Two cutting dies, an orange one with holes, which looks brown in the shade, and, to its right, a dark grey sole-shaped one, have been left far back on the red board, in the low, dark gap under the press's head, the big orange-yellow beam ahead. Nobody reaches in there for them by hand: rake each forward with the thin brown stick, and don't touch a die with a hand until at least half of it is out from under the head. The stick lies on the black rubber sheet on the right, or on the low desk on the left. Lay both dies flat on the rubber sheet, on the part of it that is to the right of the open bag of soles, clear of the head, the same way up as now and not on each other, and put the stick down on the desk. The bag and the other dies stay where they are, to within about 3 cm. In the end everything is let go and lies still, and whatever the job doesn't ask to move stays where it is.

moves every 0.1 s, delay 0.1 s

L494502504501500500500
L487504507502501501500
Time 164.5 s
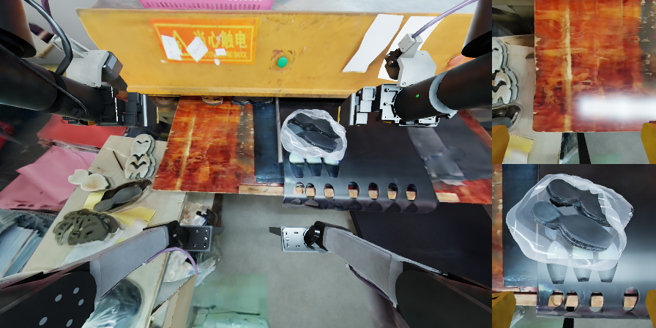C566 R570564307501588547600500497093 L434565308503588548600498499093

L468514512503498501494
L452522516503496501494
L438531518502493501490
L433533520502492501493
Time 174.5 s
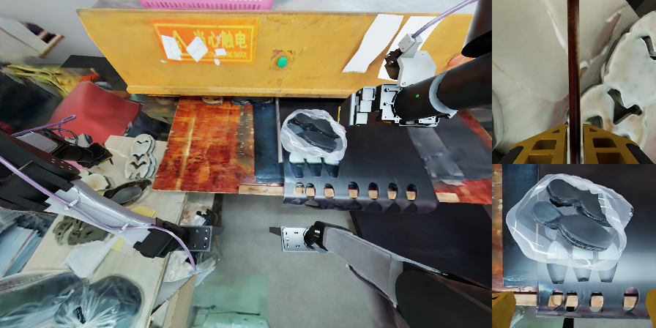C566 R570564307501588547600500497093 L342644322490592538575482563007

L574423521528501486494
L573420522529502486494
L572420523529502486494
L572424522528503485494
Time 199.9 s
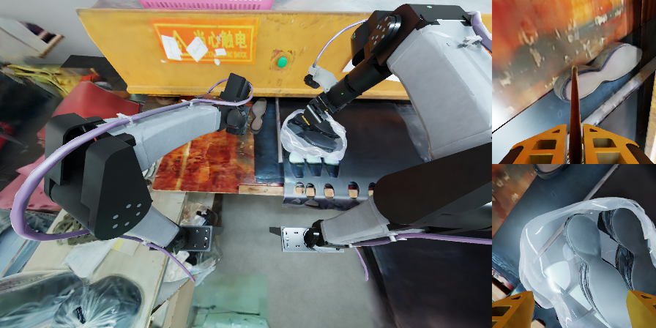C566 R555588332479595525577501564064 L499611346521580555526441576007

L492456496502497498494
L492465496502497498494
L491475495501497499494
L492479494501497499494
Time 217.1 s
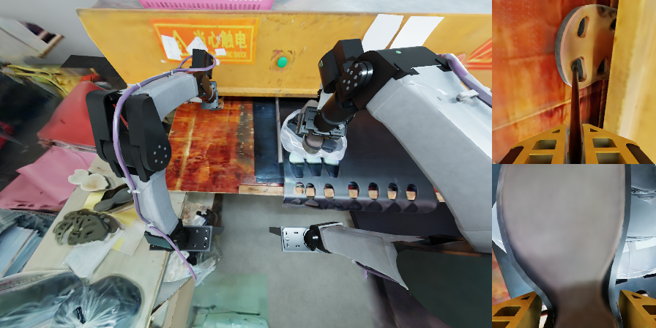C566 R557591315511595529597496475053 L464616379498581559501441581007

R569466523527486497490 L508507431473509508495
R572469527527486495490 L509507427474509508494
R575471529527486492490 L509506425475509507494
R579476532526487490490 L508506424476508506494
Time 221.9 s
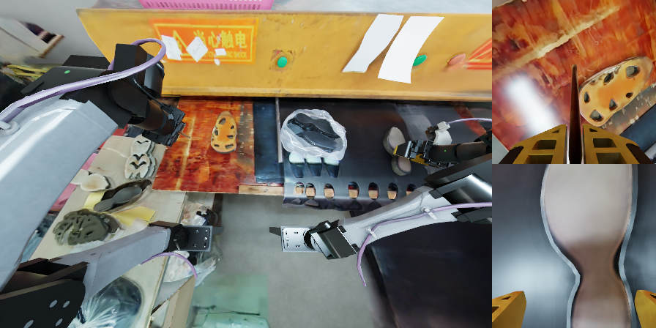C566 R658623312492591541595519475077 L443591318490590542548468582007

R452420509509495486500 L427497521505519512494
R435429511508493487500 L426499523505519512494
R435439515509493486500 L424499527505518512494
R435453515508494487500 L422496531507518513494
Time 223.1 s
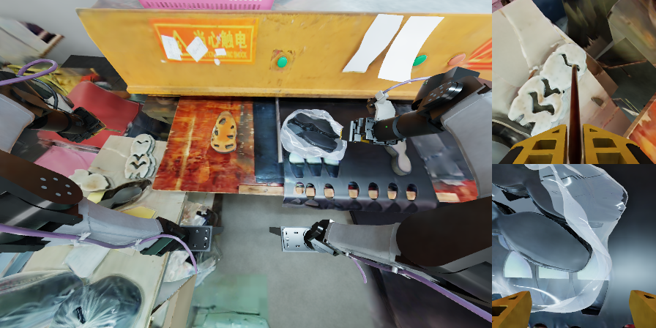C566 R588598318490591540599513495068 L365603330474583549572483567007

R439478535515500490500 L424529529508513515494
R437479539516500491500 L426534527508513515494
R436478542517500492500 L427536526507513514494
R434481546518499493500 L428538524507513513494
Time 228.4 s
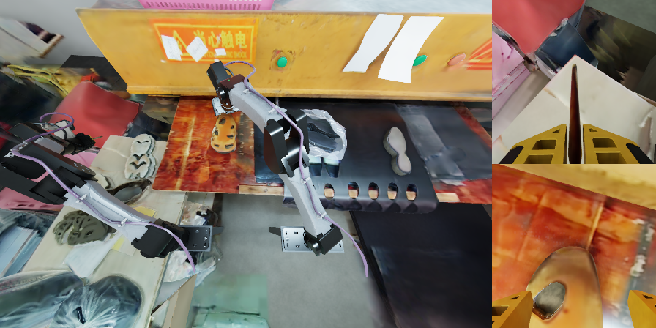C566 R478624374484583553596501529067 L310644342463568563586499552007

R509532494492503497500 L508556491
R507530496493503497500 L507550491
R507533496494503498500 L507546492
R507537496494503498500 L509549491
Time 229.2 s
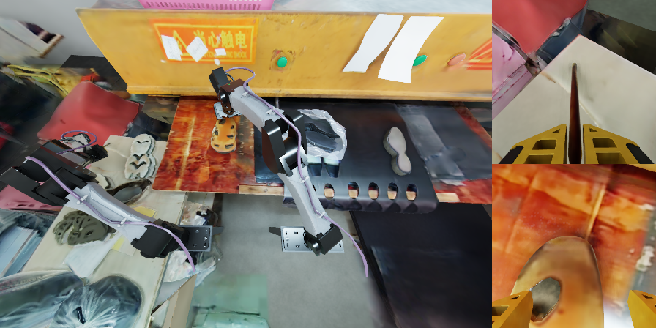C566 R479629373485586550596500528067 L310658338459563566586502551007

R507535496494503498500 L525562483492500488494
R506531497495503498500 L525561483491500487494
R506531497495503498500 L526561483491500487494
R506531497495503498500 L526560483490500487494
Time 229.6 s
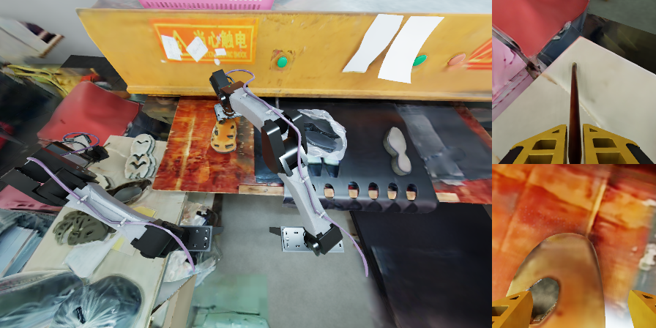C566 R479630373485586549596500528067 L310658338458561567586503551007

R506531497495503498500 L526560483490500487494
R507531496494503498500 L526560483490500487494
R507529496495502497500 L525557483491500487494
R506522497496502498500 L524551484491500487494
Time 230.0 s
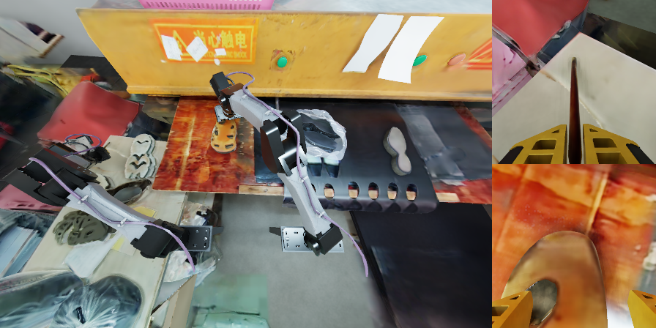C566 R479634372486587548596500527067 L311662337459562567586503551007

R503510498 L519535489493500490494
R501500500 L511513495496500494494
L502497499
L499492501
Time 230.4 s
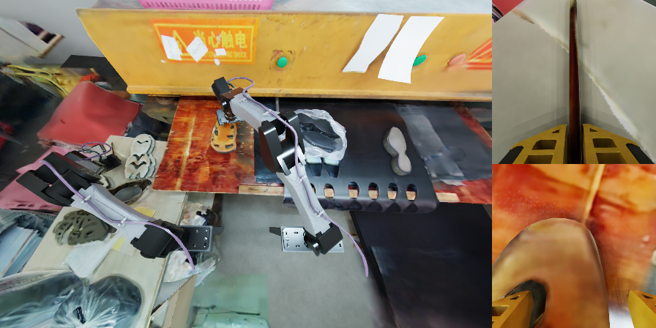C566 R480638372487588546597500526067 L316675333465570562586497551007

L499492501
L499492501
L499492501
L499492501
L499492501
L498492501
L498493501
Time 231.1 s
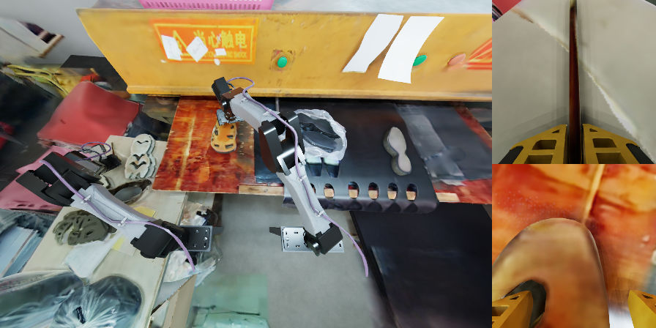C566 R480638372487588546597500526067 L317675333466571562586497551007

L497493502
L497493502
L496493503
L496493503
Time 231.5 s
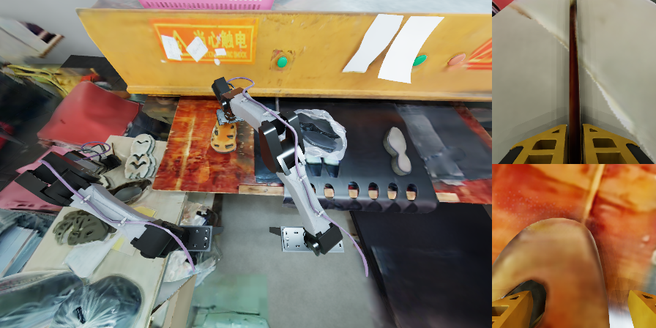C566 R480638372487588546597500526067 L317675332467572561586496551007

L495493502
R503502500499500499494 L495493503501500502524
R504503500499499499494 L495493503501500502524
R505503502498499498492 L495494503501500503519
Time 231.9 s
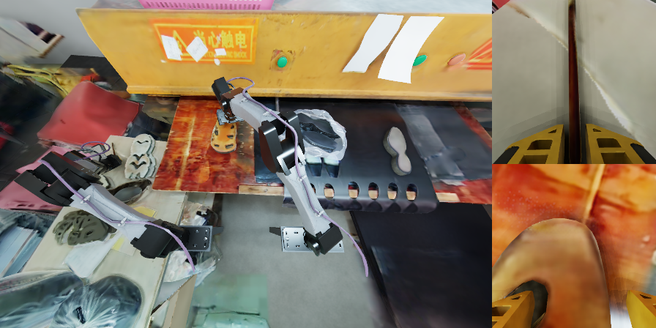C566 R480638372487588546597501526063 L318675333468572561586495551020

R506504505498499498495 L493494503502500504500
R505503509499500498494 L493494503502500504500
R505501511500500499500 L492494502502500504500
R504500507 L493494503502500504500
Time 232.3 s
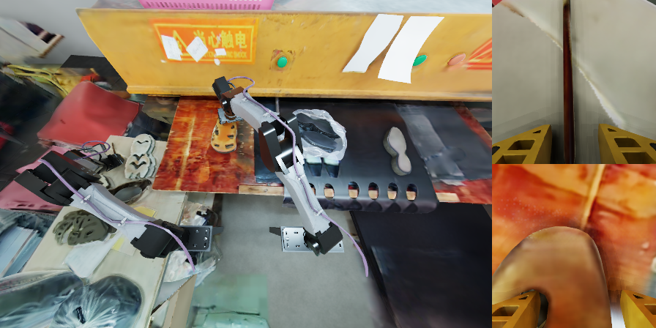C566 R480639374487588546597501526055 L318675333469573561586495550030

R504500505 L494495503501500504500
R504500504 L494495503501500504500
R504500504 L494495503501500504500
R504500504500499499460 L494495502501500503500
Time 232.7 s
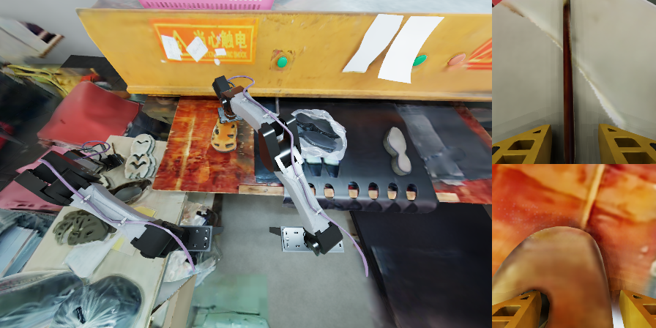C566 R480639374487588546597501525054 L318675333469573561586495550030

R504500504500499499460 L495495503502500503500
R504501503500500499460 L496495503502500503500
R503501502500499499460 L496495504502501503500
R502501501500499499460 L497495504502501502500
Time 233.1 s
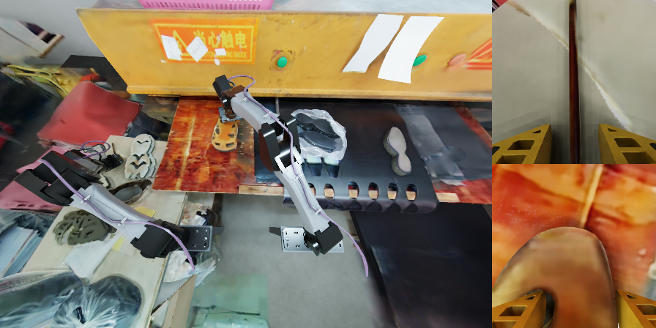C566 R480639375487588545597501525047 L317675332467573560586497552030

R502501501 L498495504503501502500
R502501501 L498496504502501502500
L499497504
L501498502
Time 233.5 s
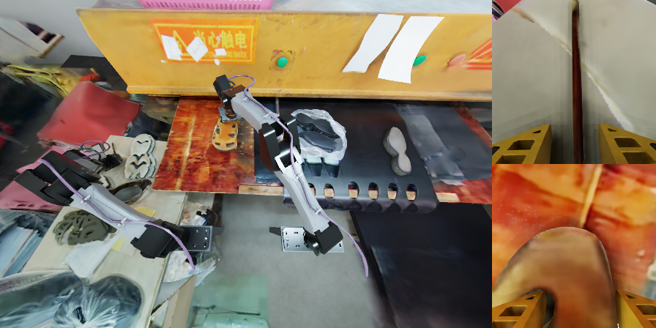C566 R481639375487588545597501526047 L316674333465572560586498552030

hold
hold
L502500501
L502501501
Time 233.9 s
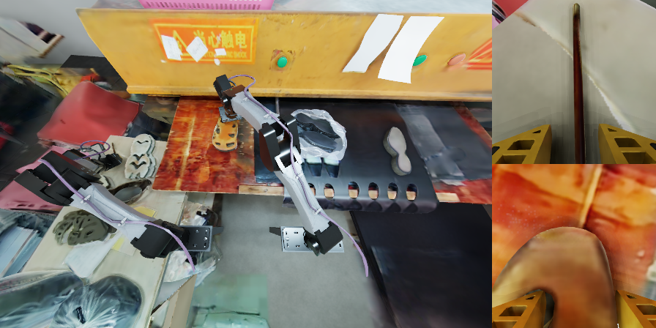C566 R481639375487588545597501526047 L316674333465571561586498552030

L502500501
L502500500
hold
R501497498 L503496499
R501493497 L504492497500501498500
R502484492501500500490 L506480493
R503475487 L508466491
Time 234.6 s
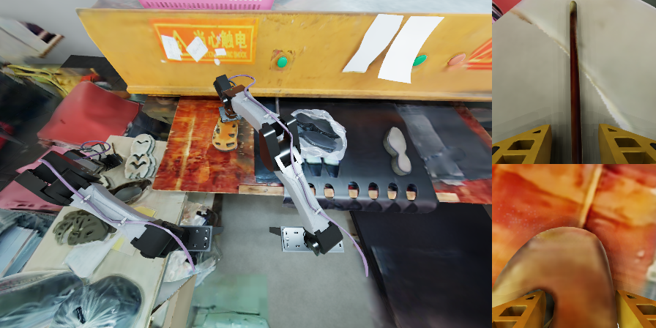C566 R481639375487588545597501526047 L317675333466572561586497551030

R507467480 L509445487
R508457475 L507428485500500500500
R507451473 L509418484
R503446475502500504490 L514418483500499499500
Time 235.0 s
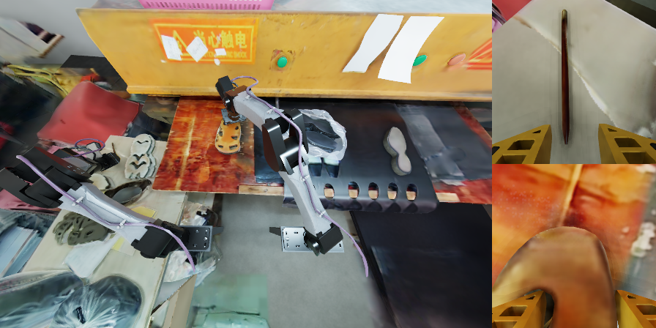C566 R486638370491590543597498526046 L321663330468572561586496550030

R497445483504500506490 L522424481
R492445488506500508490 L528430480498499496500
R488446493506500509490 L527440482498499496500
R486446496507501510490 L523447483498499497500
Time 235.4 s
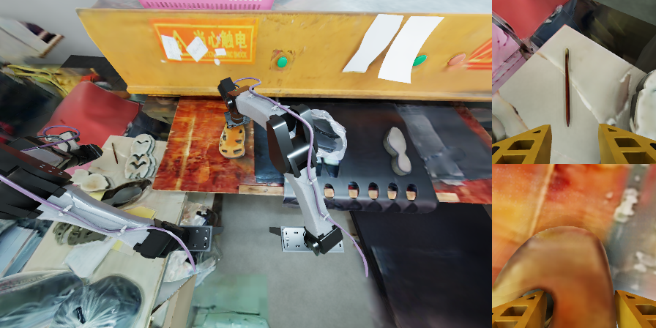C566 R490637365495592539596494527046 L325638326465570562586498550030

R483446499508501511490 L516461487498499498500
R483446499508501511490 L513474489498499497500
R483446499507501511490 L511487491498499497500
R483446499508501511490 L509494491498499497500
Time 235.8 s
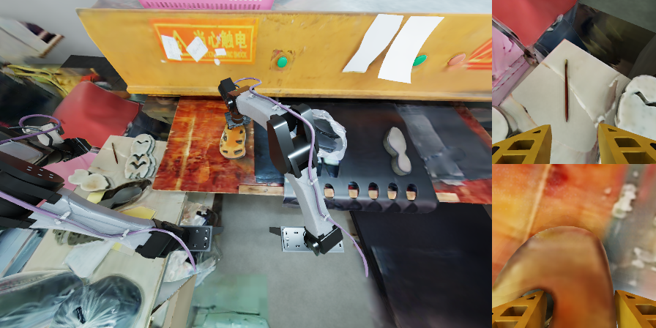C566 R490637364495592539596493527046 L327625325464569563586499550030

R485447500507501511490 L508494492498499497500
R487450501507501511490 L507492493
R487458502506501510490 L506491494
R489471501504500507490 L505490494
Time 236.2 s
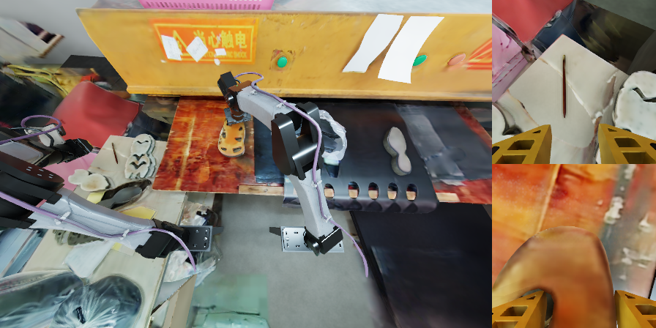C566 R490629365493590543597496525046 L328626324466571562586498550030

R491485500502499505490 L504491495
R494497500 L502494496
R497502501 L501500496
R499501502 L500504497
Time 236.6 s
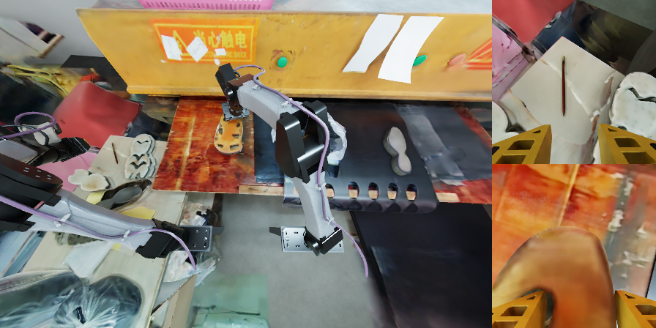C566 R487623364488589545597500525046 L329623324466570562586498550030

R499501502 L500505498
R500501502 L499503499
R500501502 L499502500
R500501502 L499502500
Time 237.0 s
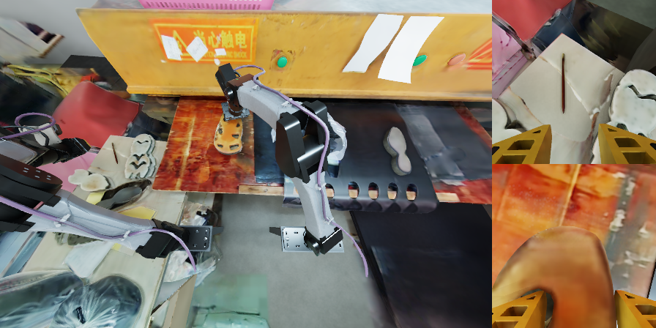C566 R487623364487589545597501526046 L330623323466571562586497551030

R500501502 L499502500
R500501502 L499502500
R500501502 L499502500
R500501502
R500501502
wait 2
R501502500
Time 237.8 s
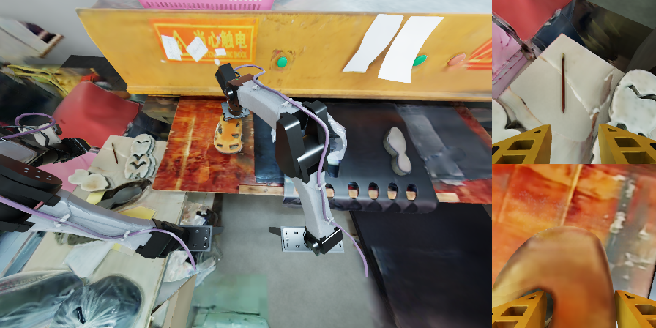C566 R487623365487588545597501526046 L330623323466571562586497551030

R505496495499500498490
R509491490497500497490
R518472481496500496490
R526453472495501496490
R532430466496500496490
R534415464497500497490
R541418468499499498490
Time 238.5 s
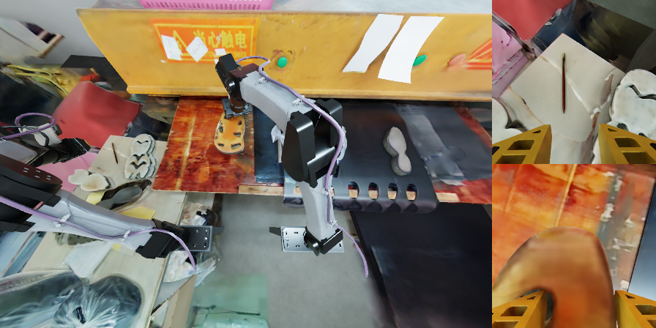C566 R491611359488589543597500526046 L330623323466571561586497551030

R547427473499499498490
R557444477499498499490
R563456479499497499490
R572470480499496498490
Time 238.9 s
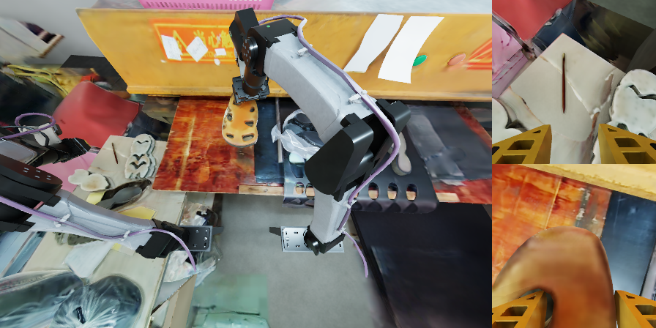C566 R504589354487587547597501525046 L330623323466571561586497551030

R577484478497495498490
R579494478495494498490
R578498479495494498490
R576498479495494499490
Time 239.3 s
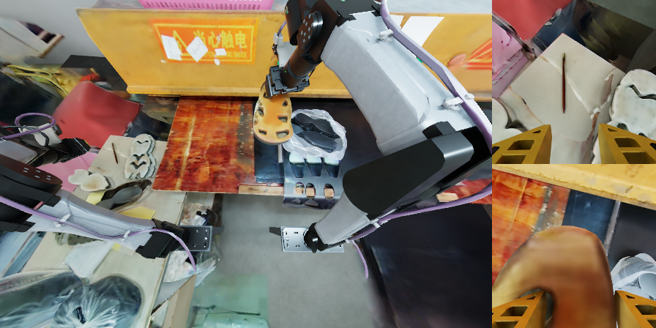C566 R531581351488586549597500524046 L330623323466571561586497551030

R574498477495493499490
R572498475496493500490
R571500474495492501490
R569503471495492501490
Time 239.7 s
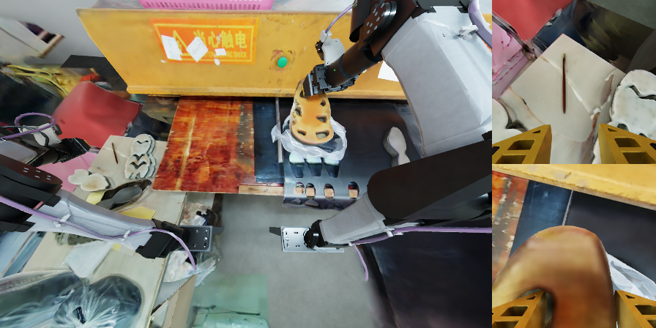C566 R559579349490586550598498522045 L330623323466571561586497551030

R567505471495492502490
R565506471496492502490
R564507472496493503490
R563510473496493504490
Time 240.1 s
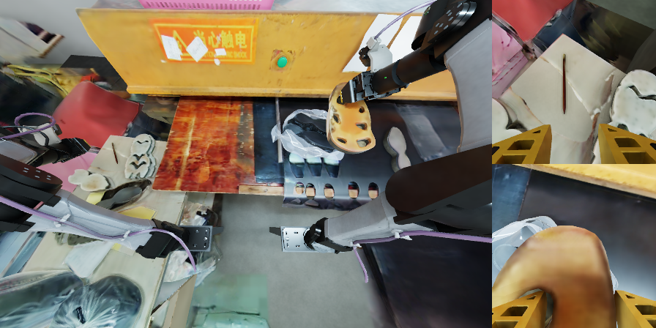C566 R586579342492587549598497521045 L329623323466571561586498551030

R563516474495493505490
R564525473493494506490
R563528472493494507490
R557528478494495507490
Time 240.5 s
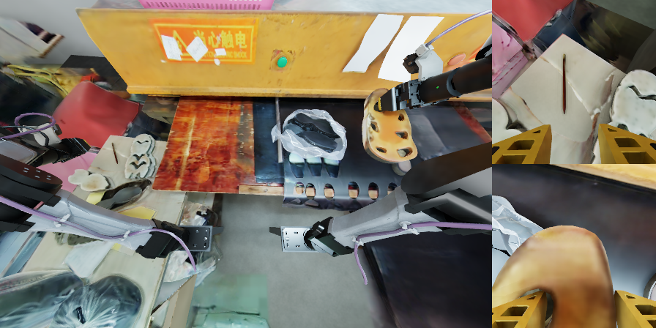C566 R613579334495586550598494519045 L329623323466571561586498551030

R550528484496496507490
R538534497497497507490
R530540506498498507490
R516550520498498507490
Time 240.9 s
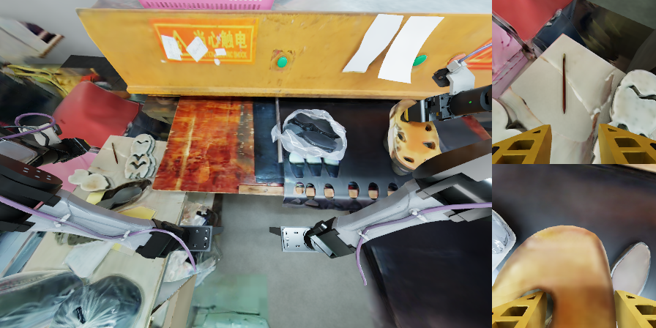C566 R636587330498587549598493517045 L330623323466571561586497551030

R510555531499498506490
R505558537500499506490
R500562539499499507490
R496567538497499508490
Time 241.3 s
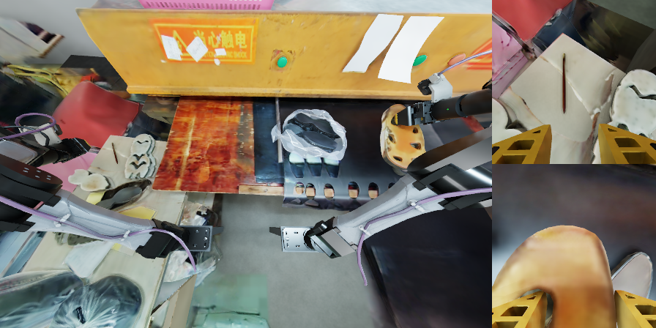C566 R640598338498586551598492518045 L330624323466571561586497551030

R495570535496500508490
R495561527496500508490
R496549519497500506490
R497539511498501505490
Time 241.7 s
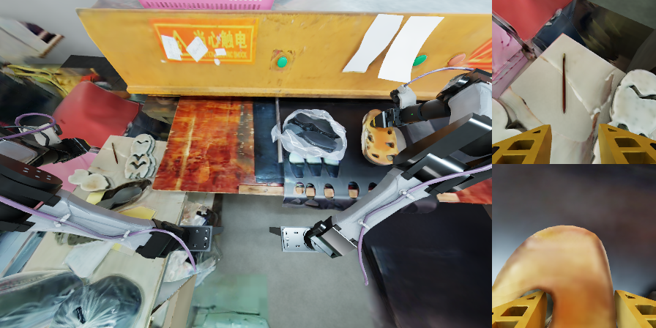C566 R640615349493587549598496520045 L330624323466571561586497551030

R498534506498501504490
R496536501497501505490
R492542497495500506490
R489541494494500508490
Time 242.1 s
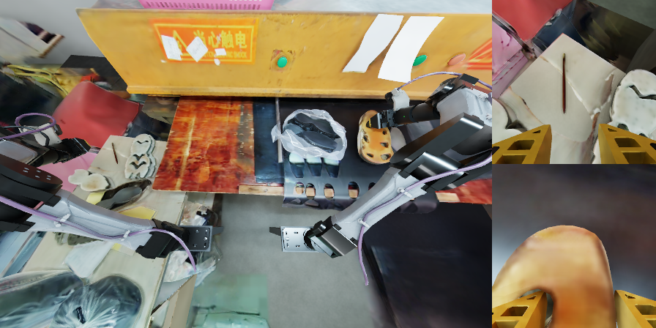C566 R641620352495586551598494520045 L330624323466571561586497551030

R488538493493500508490
R490531494494500507490
R490528495494500507490
R490528495494500507490
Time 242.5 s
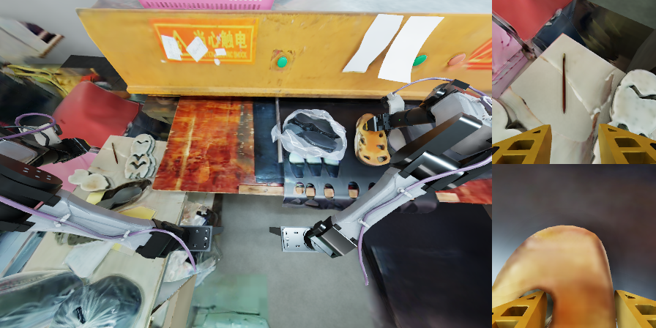C566 R641623351494586550598495520045 L330624323466571561586497551030

R490528495494500507490
R490527495494500507514
R490527495494500507513
R490527495494500507512
R491525495495500506500
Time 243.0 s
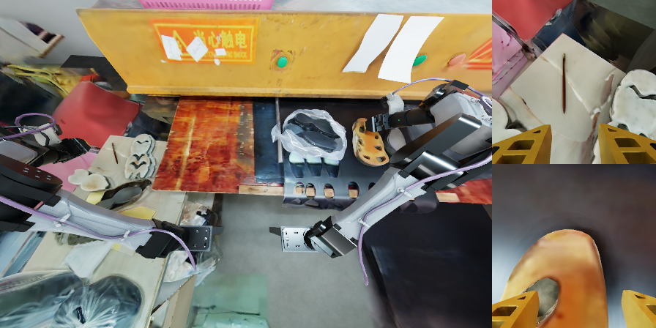C566 R640624351494586550598496519057 L330624323466571561586497551030

R492518495496500505500
R494509495497500504500
R495504496498500503500
R495504496498500503500
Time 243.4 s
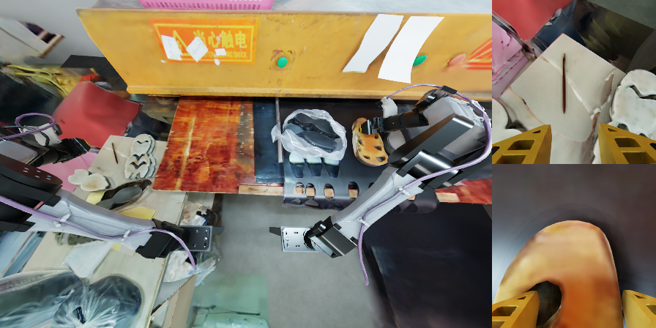C566 R639629351491588547598499519057 L330624323466571561586497551030

R494500495497500503500
R492497493497500504500
R491484492496499504500
R490472490495499505500
R489456486496499504500
R490444483498499502500
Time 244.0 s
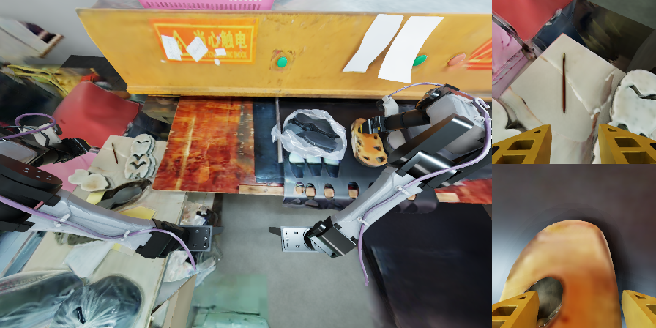C566 R638624350488589545598504519057 L330624323466571561586497551030

R490440479
R493431478501500498500
R498432484505500495500
R501436489507499492500
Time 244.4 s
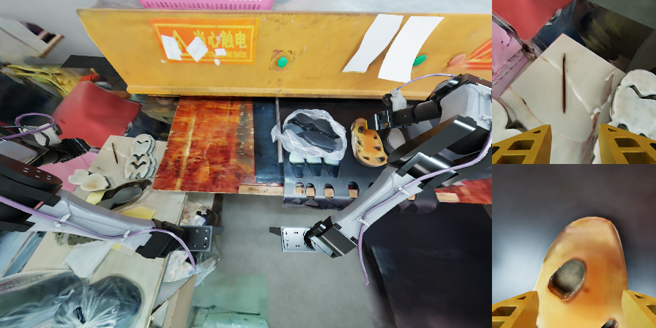C566 R634617346484590541598509519057 L330624323466571561586497551030

R504446493507499492500
R507456495506500492500
R506463494505500493500
R506466494505500494500
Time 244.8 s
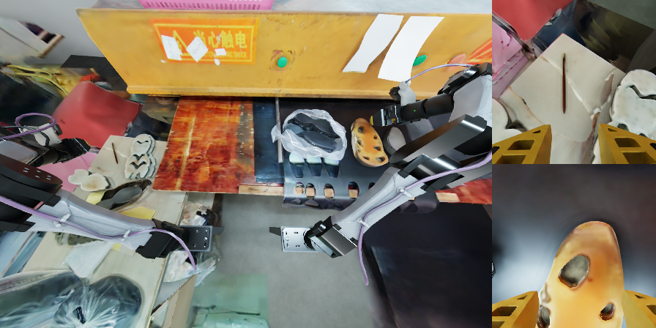C566 R633611346485589543598508519057 L330624323466571561586497551030

R506466494505500494500
R506466494505500494500
R506468495505499494500
R504474497504499494500
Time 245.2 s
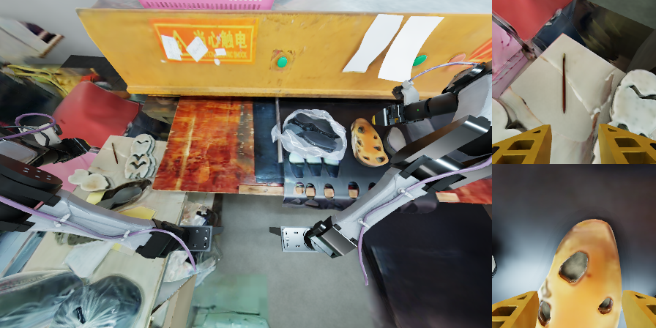C566 R634607345486589544598506519057 L330624323466571561586497551030

R501486499502499496500
R500499500
R500508501
R500510501
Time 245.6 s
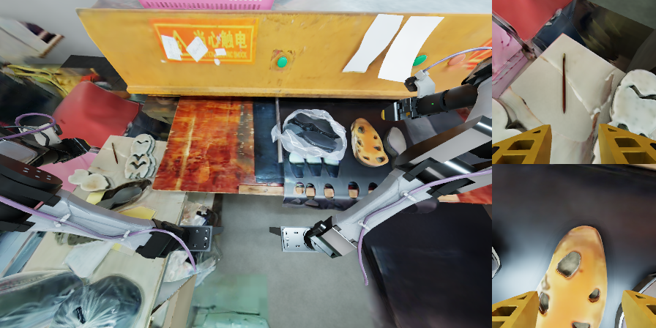C566 R635599344490587548598500520057 L330624323466571561586497551030

R501509501
R501509501
R502509501
R502509501
R502509500
R502509500
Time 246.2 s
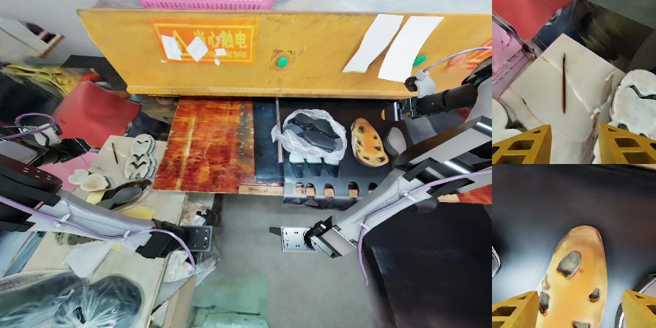C566 R635600344490587548598500520057 L330624323466571561586497551030

R501507500
R501505500
R501502500
hold
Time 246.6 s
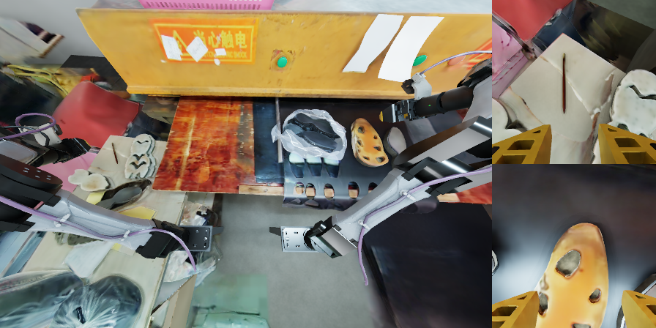C566 R635602344490588547598501520057 L330624323466571561586497551030

hold
hold
hold
hold
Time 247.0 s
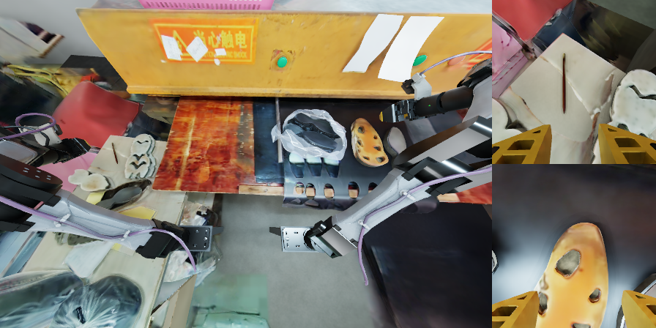C566 R635602344490588546598501520057 L330624323466571561586497551030

hold
hold
hold
hold
